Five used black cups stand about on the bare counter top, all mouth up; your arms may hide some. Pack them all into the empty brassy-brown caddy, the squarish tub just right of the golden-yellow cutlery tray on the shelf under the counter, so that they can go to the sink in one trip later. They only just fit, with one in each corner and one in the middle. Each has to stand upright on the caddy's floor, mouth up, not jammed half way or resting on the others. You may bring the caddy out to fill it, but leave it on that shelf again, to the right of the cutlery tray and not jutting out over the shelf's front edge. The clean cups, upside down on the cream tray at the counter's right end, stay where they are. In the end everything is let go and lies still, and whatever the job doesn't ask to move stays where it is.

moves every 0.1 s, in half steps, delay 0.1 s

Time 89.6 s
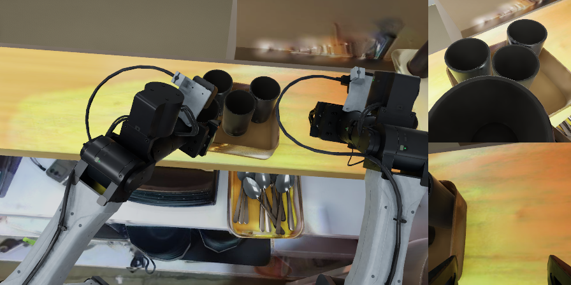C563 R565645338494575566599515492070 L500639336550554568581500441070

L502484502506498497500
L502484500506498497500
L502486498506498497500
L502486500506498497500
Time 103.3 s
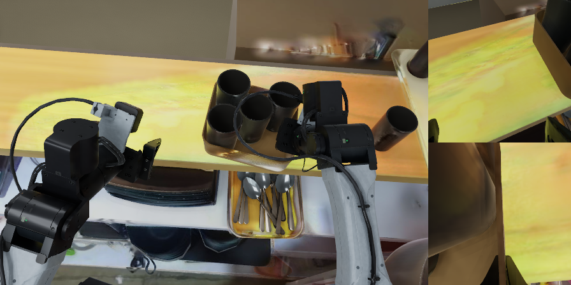C563 R550662333499587549596515477004 L469642327537552577590500457083

R531464451517528505497
R533466452517528505497
R536466448517530505497
R544470432517536503497
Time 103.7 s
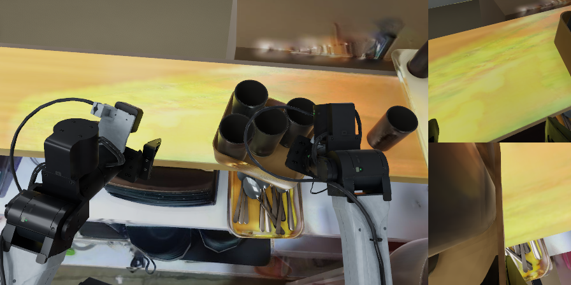C563 R556662322505587548592514464004 L469642327537552577590500457083

R532466448519528503497
R532466446519528503497
R534470444519530503497
R542478433517536503497
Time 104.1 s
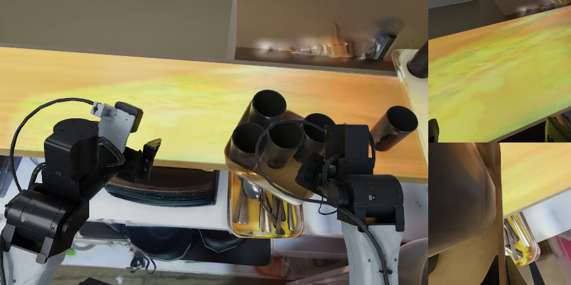C563 R561662312512587547587514453004 L469642327537552577590500457083

R533476450516528501497
R534474448516528501497
R536476448516530501497
R544480434514534500497
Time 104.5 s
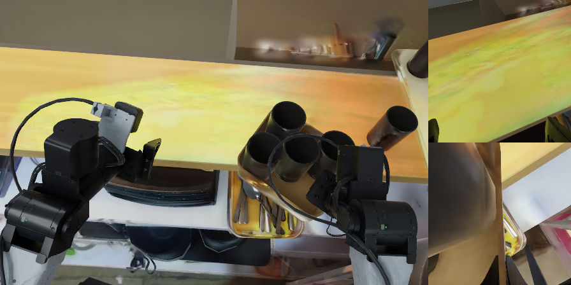C563 R566662302518587545580514441004 L469642327537552577590500457083

R531478451516526499497
R530478449516526499497
R534482444514528500497
R542486433514534500497
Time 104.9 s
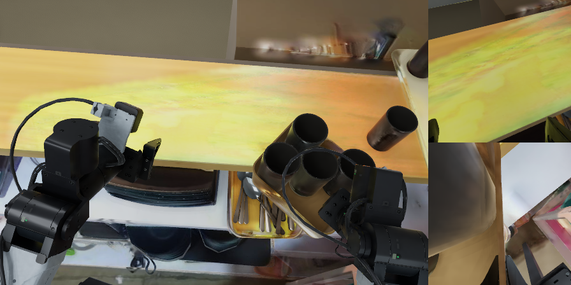C563 R572662292525587542571513431004 L469642327537552577590500457083

R527484453514522498497
R521484456514516498497
R521484464514512498497
R525486464512516498497
